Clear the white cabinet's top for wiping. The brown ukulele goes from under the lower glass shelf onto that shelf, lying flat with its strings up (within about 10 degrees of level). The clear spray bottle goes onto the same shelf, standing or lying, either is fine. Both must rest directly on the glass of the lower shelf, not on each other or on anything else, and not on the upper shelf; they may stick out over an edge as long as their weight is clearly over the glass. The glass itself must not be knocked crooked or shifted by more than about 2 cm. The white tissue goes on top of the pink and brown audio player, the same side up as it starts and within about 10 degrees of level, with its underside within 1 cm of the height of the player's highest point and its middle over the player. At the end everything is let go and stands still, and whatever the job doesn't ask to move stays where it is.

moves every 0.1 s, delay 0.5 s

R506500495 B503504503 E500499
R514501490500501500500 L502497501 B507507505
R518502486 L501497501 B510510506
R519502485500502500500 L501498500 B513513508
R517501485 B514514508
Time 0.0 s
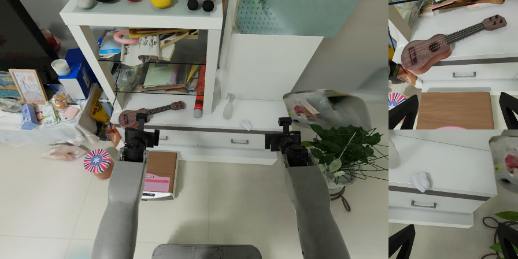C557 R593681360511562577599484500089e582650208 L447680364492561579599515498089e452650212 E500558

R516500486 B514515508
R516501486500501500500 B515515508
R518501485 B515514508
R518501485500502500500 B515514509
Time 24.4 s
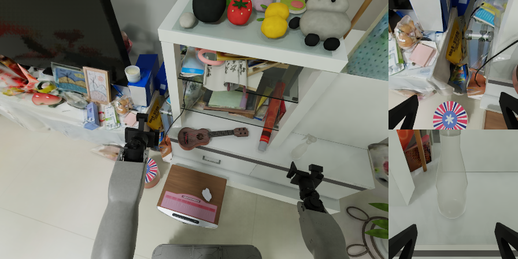C558 R629712338526532591596500472084e589647194 L448680364493561579599515498089e452650213 E500558

R507506524
R505504521
R504502518
R501500511501499499495
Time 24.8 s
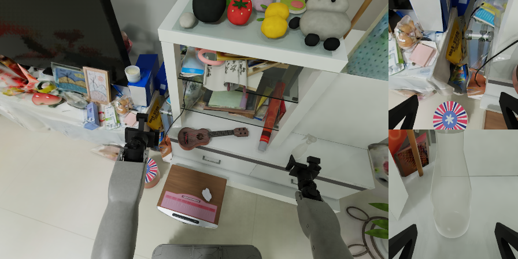C558 R632715349526531591596501472084e590649205 L448680364493561579599515498089e452650213 E500558

R500500505501499499495
R500500502500500499492
R500502499499500500492
R499501500499500500492
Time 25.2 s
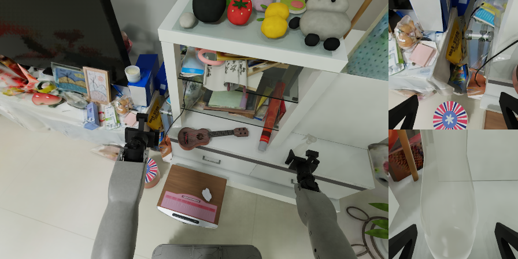C558 R634717357527531591596501472084e591649214 L448680364493561579599515498089e452650213 E500558

R499501500500500499492
R500501500500500499492
R500500500500500500492
R500500500500500500492
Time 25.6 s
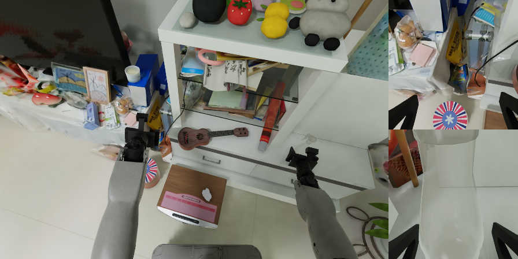C558 R634716359526530592596501472073e591648217 L448680364493561579599515498089e452650213 E500558

R500500500500500500492
R500500500500500500492
R500499500500500500492
R500500500500500500492
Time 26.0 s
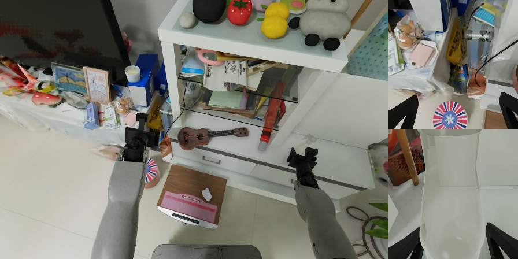C558 R634717359526530592596501472062e591648217 L448680364493561579599515498089e452650213 E500558

R501500500500500500495
R499490496500500500495
R497479492500500500506
R488468481
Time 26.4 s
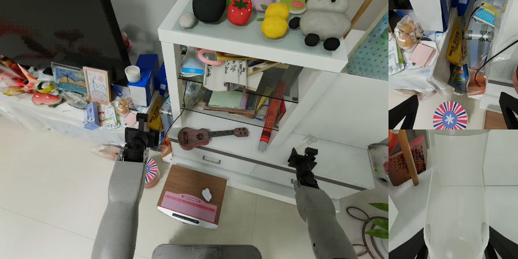C558 R634717359526530592596501472054e591648217 L448680364493561579599515498089e452650213 E500558

R483463472502500499500
R470461469503500499500
R461465470502500500500
R450468483502499500500
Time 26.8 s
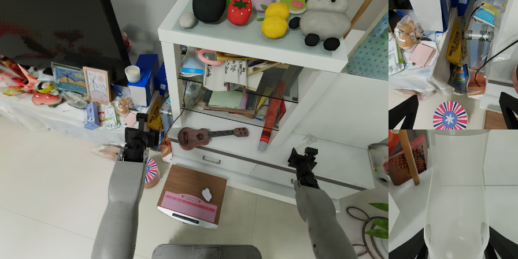C558 R632712357526531591596501473053e591648210 L448680364493561579599515498089e452650213 E500558

R445469494503499500500
R445468506504499500500
R446468511504500500500
R447471512
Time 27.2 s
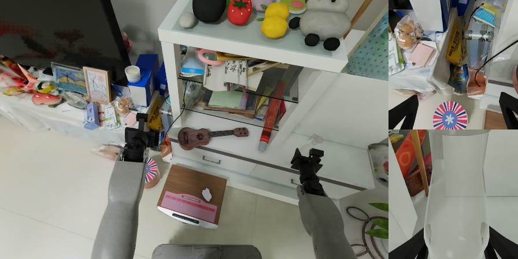C558 R625698347528528592596500471053e588648198 L448680364493561579599515498089e452650213 E500558

R446470513503500500500
R449471517504499500500
R455474519503500500500
R469484525503501500500
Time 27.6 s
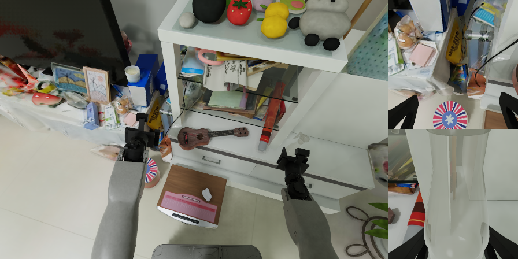C558 R603687347527525593596500472053e579648191 L448680364493561579599515498089e452650213 E500558

R481489531503500500500
R492495528e503503527
R499497521501501499500e509502522
R502499511
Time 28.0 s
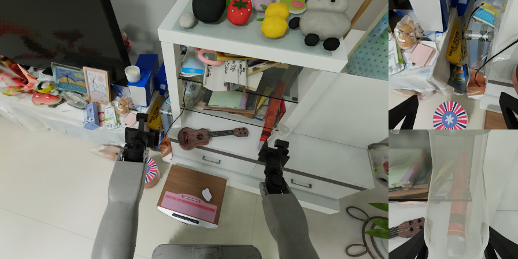C558 R581678353526522594596500473053e570649195 L448680364493561579599515498089e452650213 E500558

R501499504
hold
hold
hold
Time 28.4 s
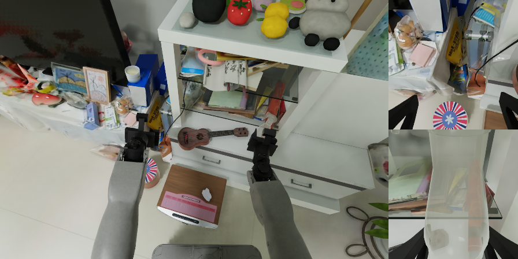C558 R576675363527520594596500473053e567650202 L448680364493561579599515498089e452650213 E500558

hold
R502500507
R504501514
R505502519499499500500
R505497522
R507495521498500501500
R507498520497500501500
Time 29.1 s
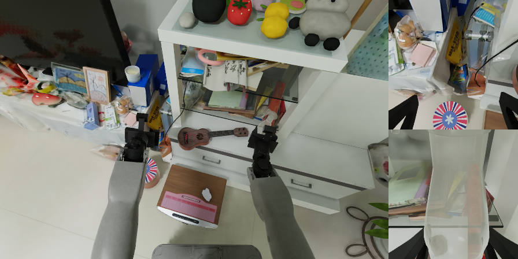C558 R577675364527519594596500472053e569651206 L448680364493561579599515498089e452650213 E500558

R505499519496500501500e507499520
R504497519496500501500e508499519
R506498518496500501500
R506497518497500501500
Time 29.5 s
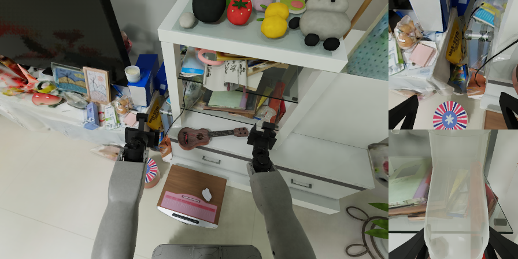C558 R578676371527522594596500473053e569651212 L448680364493561579599515498089e452650213 E500558

R506498518
R505498518498499500500
R505498517
R506497517
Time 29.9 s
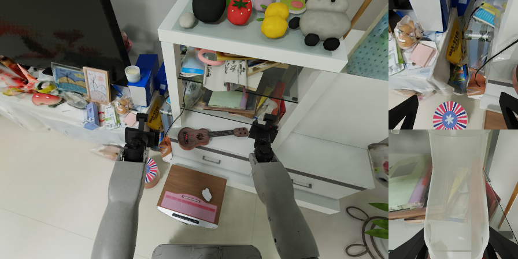C558 R580676377526528592596501473053e571650219 L448680364493561579599515498089e452650213 E500558

R504499511
R502501505
R501502501500500500522
R500503500500500500522
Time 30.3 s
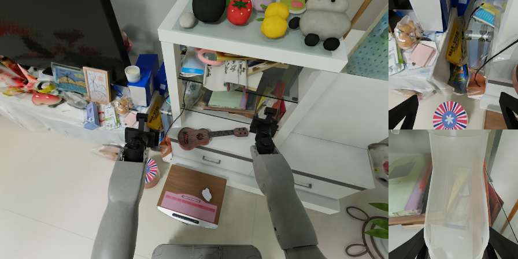C558 R582677384526531592596500473053e572650225 L448680364493561579599515498089e452650213 E500558

R500502500500500500515
hold
hold
hold
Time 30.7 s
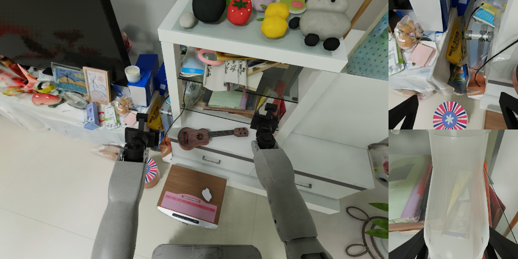C558 R583676387526530592596500473060e572649228 L448680364493561579599515498089e452650213 E500558

R497499488
R493498476
R489499460500499500500
R487501452500498499500
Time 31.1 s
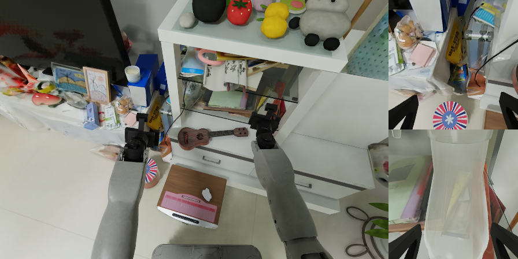C558 R583676387526530592596500473074e572649227 L448680364493561579599515498089e452650213 E500558

R482506455500489493500
R481509463500482488500
R490511473501479485500
R498509480502479484500
R492508485503477484500
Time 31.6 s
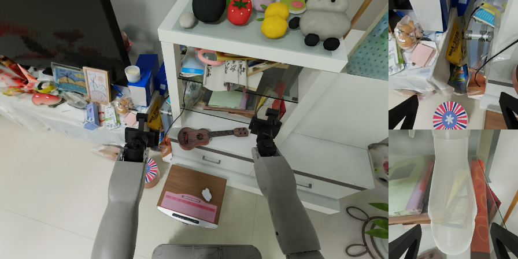C558 R580675375525529592596501474074e574650217 L448680364493561579599515498089e452650213 E500558

R489508487503477485500
R488513491502477485500
R489515496502477484500
R488516503502477484495
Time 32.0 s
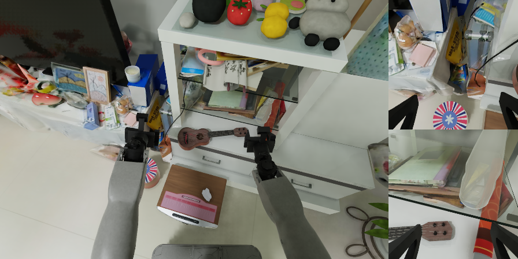C558 R570680362499526597598481506074e589648204 L448680364493561579599515498089e452650213 E500558

R490514509503478484495
R490515514503478485492
R488516517503478485500
R487517521503478485493
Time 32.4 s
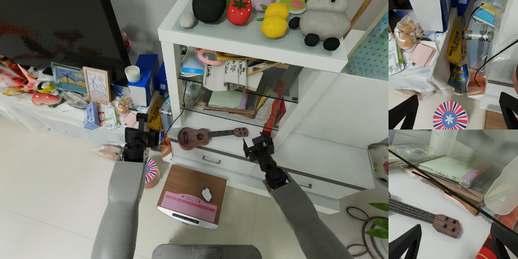C558 R563685357475526593587464534074e603645205 L448680364493561579599515498089e452650213 E500558

R486517524503477485495
R487517526503478485493
R487515525503479486495
R492508519502486491500
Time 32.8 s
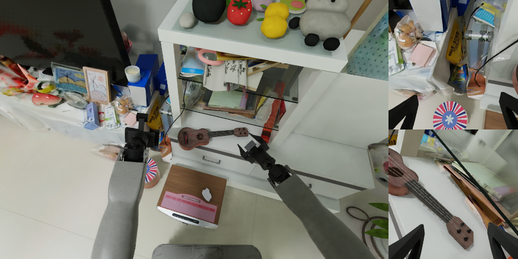C558 R557693360451531582562447557066e612641217 L448680364493561579599515498089e452650213 E500558

R490508519502486491495
R485514517502482489495
R485520515501482488494
R487508520503486491500
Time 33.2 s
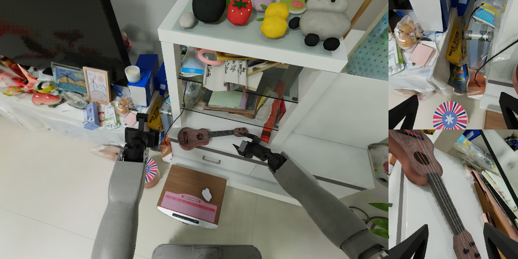C558 R551702367435541564530436571057e614638234 L448680364493561579599515498089e452650213 E500558

R491502517502490494500
R493502512501492496500
R496502506501496498500
R499504501
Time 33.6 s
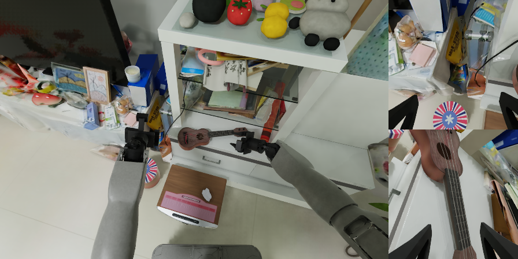C558 R547710371429551548503433574051e610635248 L448680364493561579599515498089e452650213 E500558

R499503498
R500502499
hold
hold
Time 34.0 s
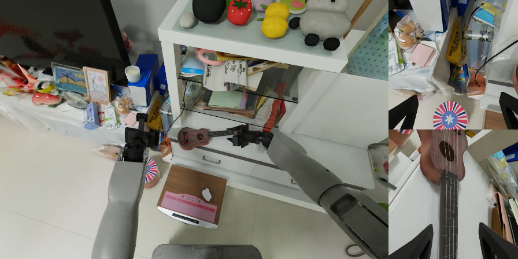C558 R544709377426553542491431571049e605633258 L448680364493561579599515498089e452650213 E500558

R490506502
R482511504500498499500
R473515505499497500495
R469512509500498501495
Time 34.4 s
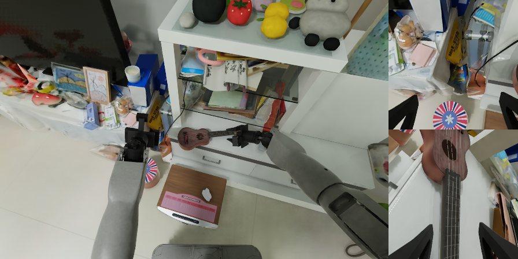C558 R544710377427553542491431572049e603633259 L448680364493561579599515498089e452650213 E500558

R471509514
R476509513
R481508511
R484507509
R490503506500500500460
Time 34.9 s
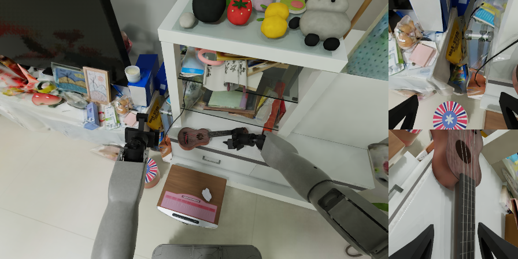C558 R536717377426555540488432572044e596633263 L448680364493561579599515498089e452650213 E500558

R495500504500500500460
R499503499499499499470
R500502498500500500470
R501502499500500499470
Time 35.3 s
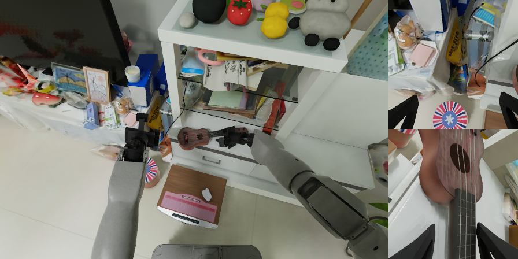C558 R529721381426554540489431572044e586631270 L448680364493561579599515498089e452650213 E500558

R501502499
R502502498
R501501499
R501495491499500500490
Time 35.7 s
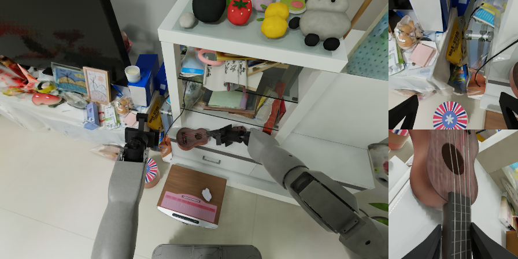C558 R527720383425553541490431571031e582630272 L448680364493561579599515498089e452650213 E500558

R498485484
R500485480500499502490
R502486484500500503490
R501490494500501503490
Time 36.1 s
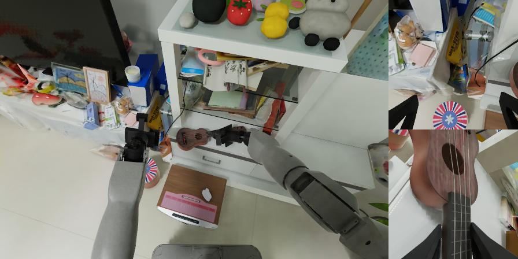C558 R527720383426553541489431571031e584631270 L448680364493561579599515498089e452650213 E500558

R498490502e509498499
R497491506502501502490e505497503
R497490507502501502490
R499491507502501502490
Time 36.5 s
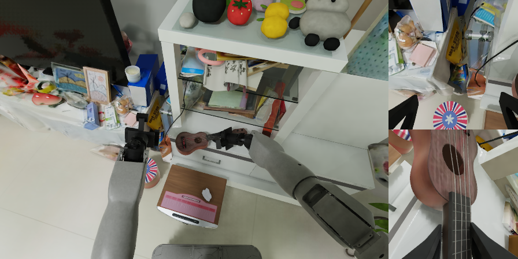C558 R527718374426555538487433573030e591634264 L448680364493561579599515498089e452650213 E500558

R498491507502501502490
R498492505
R498495503
R499497502
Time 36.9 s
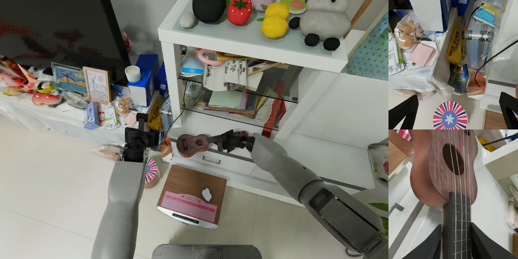C558 R528718373426556538487433573030e595634262 L448680364493561579599515498089e452650213 E500558

hold
hold
hold
hold
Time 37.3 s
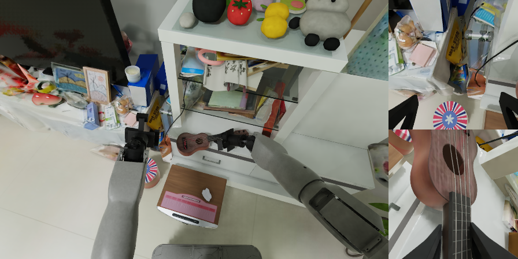C558 R527716375426554539488432572030e595634262 L448680364493561579599515498089e452650213 E500558

R500496496500506501490
R501492492501511501490
R499487485501516502490
R502499481499511500490
R503497478500514501490
R505477481501517501490
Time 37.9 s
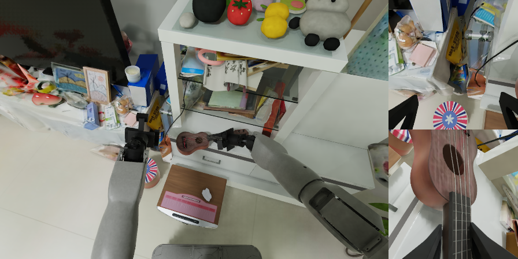C558 R527713377427552544493430571030e597635258 L448680364493561579599515498089e452650213 E500558

R500470488502512502490
R498463484501510502490
R506451491500509500490
R503434492502503501490
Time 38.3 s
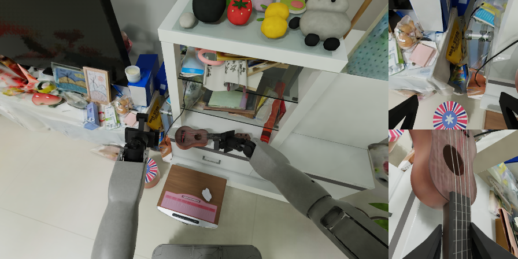C558 R528712371436553556506431572029e602638249 L448680364493561579599515498089e452650213 E500558

R507444502500504499490
R514446519501511499490
R517468531501517499490
R510487534501518500490
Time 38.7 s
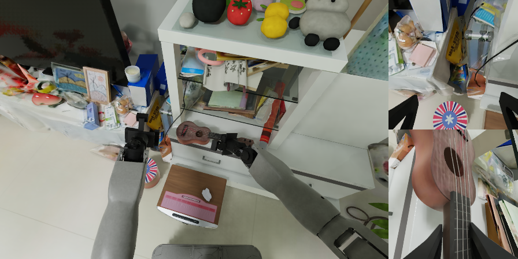C558 R528695367446549568521430568029e607640239 L448680364493561579599515498089e452650213 E500558

R511499539501521500473
R511504537500520500474
R510505536500519500474
R509504535500519499490
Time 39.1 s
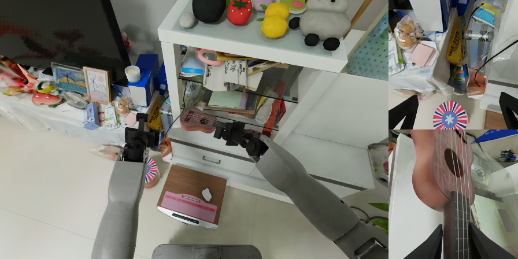C558 R533676371455550574528429565027e609639237 L448680364493561579599515498089e452650213 E500558

R507506530499516499490
R505507525499513499490
R502511514498506499490
R501512506
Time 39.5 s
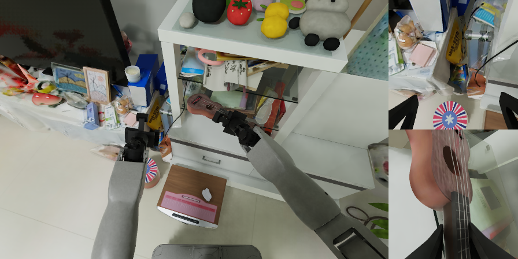C558 R539677387479549584547429553027e598641243 L448680364493561579599515498089e452650213 E500558

R502512500498500498521
R502510498498500498521
R501508498498500499518
R501506498
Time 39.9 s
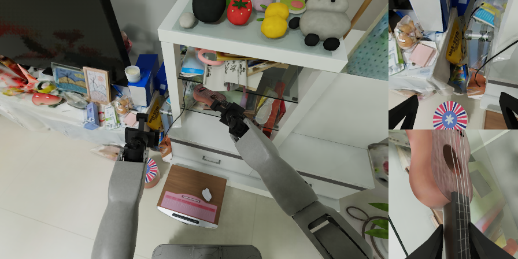C558 R541678398494549587555429544027e587642249 L448680364493561579599515498089e452650213 E500558

R501506497
R501505497
R501505497
R500503498
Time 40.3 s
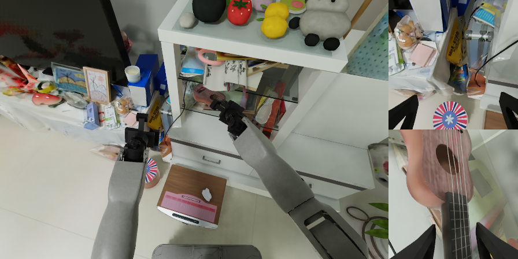C558 R542679398494549587555429544045e585642250 L448680364493561579599515498089e452650213 E500558

R500502499
hold
R504497491
R507493481
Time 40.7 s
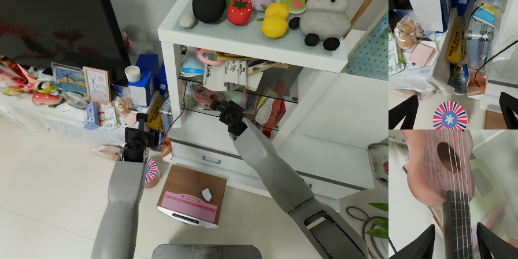C558 R542680398494550587555429544045e586642250 L448680364493561579599515498089e452650213 E500558

R509488466
R512489456
R510488447
R507488443
R505488445
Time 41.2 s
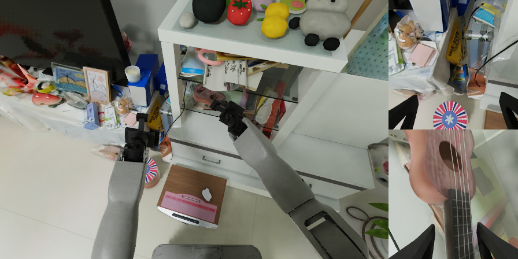C558 R542677394494550586555429545045e589643245 L448680364493561579599515498089e452650213 E500558

R505490447
R505491457
R505491464e506501465
R503494474e499502472
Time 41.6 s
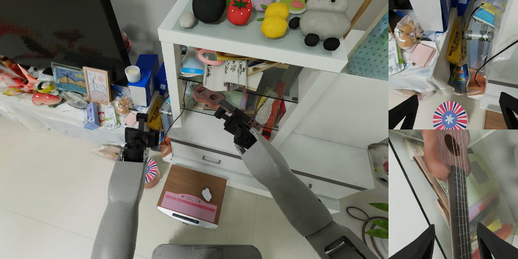C558 R545672377495550586555429544045e596645233 L448680364493561579599515498089e452650213 E500558

R502495481
R497500487
R498499495
hold
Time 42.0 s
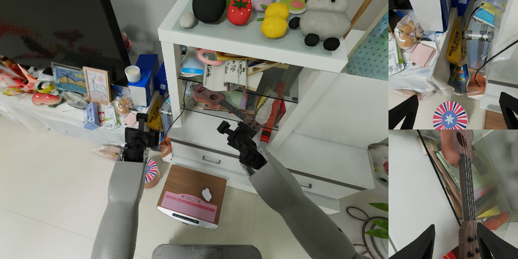C558 R547668359494551586554429545045e603645218 L448680364493561579599515498089e452650213 E500558

hold
hold
hold
hold
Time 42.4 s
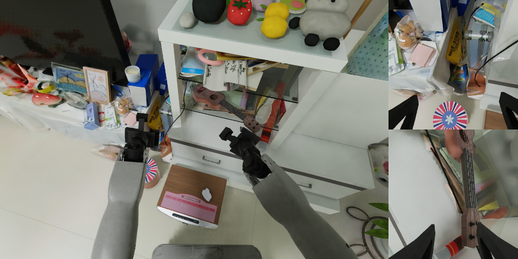C558 R547667354494551586554429545045e603645212 L448680364493561579599515498089e452650213 E500558

hold
hold
hold
hold
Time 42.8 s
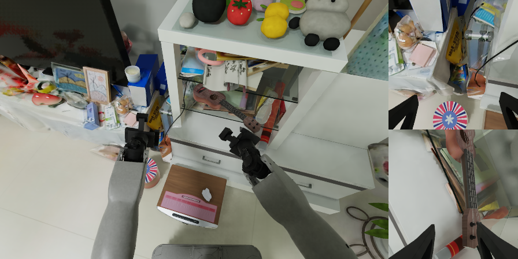C558 R547667354494551586554429545045e603645212 L448680364493561579599515498089e452650213 E500558

hold
hold
hold
hold
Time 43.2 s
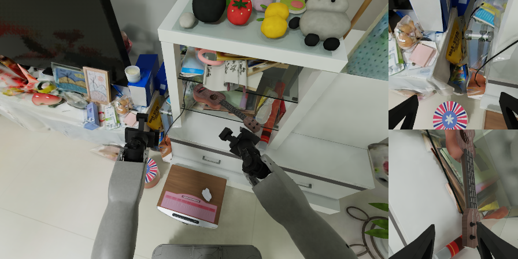C558 R547667354494551586554429545045e603645212 L448680364493561579599515498089e452650213 E500558

done
